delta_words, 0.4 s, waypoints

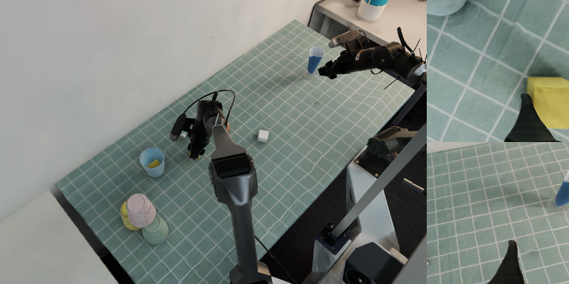R 375 772 779, -35 76 55, 85 0 53, 60. L -52 954 580, -20 98 2, 31 4 95, 35. Camera 985, 0 84 54, 100 0 0

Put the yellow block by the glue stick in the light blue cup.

R right 0 tipaway 0 open 1 L left 4 away 1 tipaway 0 close 19
